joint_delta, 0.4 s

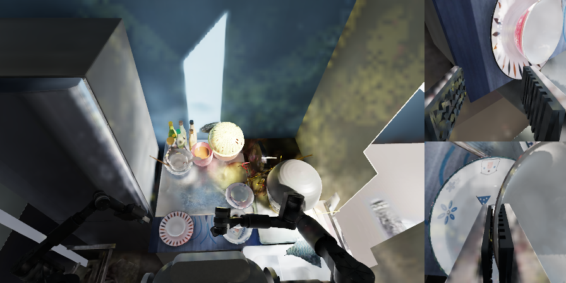R joints -39 91 12 -102 23 120 57, 383 -116 120, 44 -22 -87, 30 -87 38, 4. L joints 42 44 -36 -103 -90 78 -35, 403 334 133, -10 -55 -83, -14 -82 56, 39. Camera -48 8 1262, 66 -4 -75, -5 -100 1

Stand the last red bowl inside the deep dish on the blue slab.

R481500485500489494512496 L500500500500500500500501
